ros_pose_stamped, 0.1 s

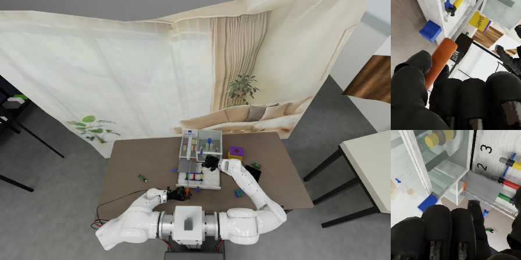R 436 -109 187, 5 14 -99, -65 -75 -14, 48, tips -37 -120 200, -11 -176 192, -18 -126 102, 0 -129 94, 5 -127 81. L 263 46 96, 31 -51 -80, 5 -84 55, 17, tips -17 147 188, -7 163 184, -16 121 101, -5 122 92, 9 124 83. Camera -127 -53 1317, 62 3 -78, 1 -100 -3
right_pose: {position: {x: 0.4363, y: -0.1095, z: 0.1872}, orientation: {x: -0.935, y: 0.347, z: 0.001, w: 0.075}}
right_gripper: {position: 0.0475}
right_thumb: {thumb_x: -0.0369, thumb_y: -0.1200, thumb_z: 0.1995}
right_index: {index_x: -0.0115, index_y: -0.1755, index_z: 0.1923}
right_middle: {middle_x: -0.0184, middle_y: -0.1256, middle_z: 0.1023}
right_ring: {ring_x: -0.0004, ring_y: -0.1290, ring_z: 0.0935}
right_little: {little_x: 0.0052, little_y: -0.1266, little_z: 0.0812}
left_pose: {position: {x: 0.2629, y: 0.0457, z: 0.0957}, orientation: {x: 0.947, y: 0.070, z: 0.144, w: 0.277}}
left_gripper: {position: 0.0169}
left_thumb: {thumb_x: -0.0166, thumb_y: 0.1473, thumb_z: 0.1881}
left_index: {index_x: -0.0070, index_y: 0.1630, index_z: 0.1836}
left_middle: {middle_x: -0.0161, middle_y: 0.1214, middle_z: 0.1006}
left_ring: {ring_x: -0.0053, ring_y: 0.1220, ring_z: 0.0915}
left_little: {little_x: 0.0092, little_y: 0.1242, little_z: 0.0831}

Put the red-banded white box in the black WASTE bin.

right_pose: {position: {x: 0.4413, y: -0.1112, z: 0.1746}, orientation: {x: -0.954, y: 0.269, z: -0.124, w: 0.048}}
right_gripper: {position: 0.0539}
right_thumb: {thumb_x: -0.0395, thumb_y: -0.1168, thumb_z: 0.1998}
right_index: {index_x: -0.0136, index_y: -0.1782, index_z: 0.1937}
left_pose: {position: {x: 0.2629, y: 0.0457, z: 0.0954}, orientation: {x: 0.947, y: 0.070, z: 0.144, w: 0.277}}
left_gripper: {position: 0.0000}
left_thumb: {thumb_x: -0.0166, thumb_y: 0.1473, thumb_z: 0.1882}
left_index: {index_x: -0.0070, index_y: 0.1631, index_z: 0.1837}
